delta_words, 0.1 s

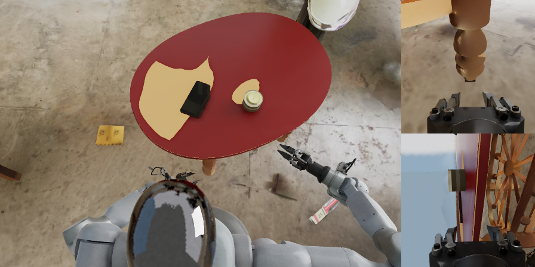R 325 1105 380, -80 11 59, 9 99 -6, 57. L -17 1513 362, 64 66 40, 53 0 -85, 41. Camera 1556, 0 93 37, 100 -1 0

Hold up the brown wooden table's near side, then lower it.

done
